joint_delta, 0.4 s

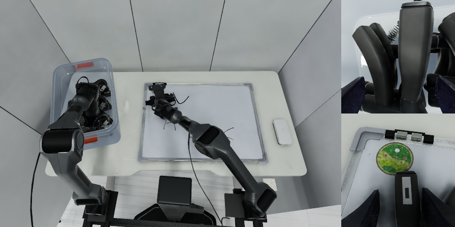R joints 49 151 -125 -43 38 63, 502 91 37, 69 14 -71, 19 -98 0, 46. L joints 5 104 -72 16 67 -102, 324 382 116, -7 25 -96, 99 16 -4, 76. Camera -89 6 961, 47 2 -88, 3 -100 -1

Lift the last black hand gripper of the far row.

R489546424530519454454 L479385440498543552501
